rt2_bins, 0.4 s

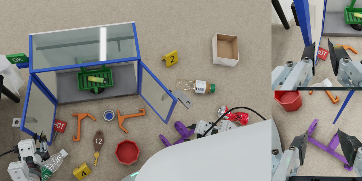R 251 -163 191, 37 50 -79, 80 -59 0, 47. L 372 335 233, 81 -8 -58, -9 -100 1, 21. Camera 103 66 1172, 34 -9 -94, -25 -97 0

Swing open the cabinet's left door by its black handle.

0 128 128 128 128 128 128 133 129 134 128 129 129 126 200
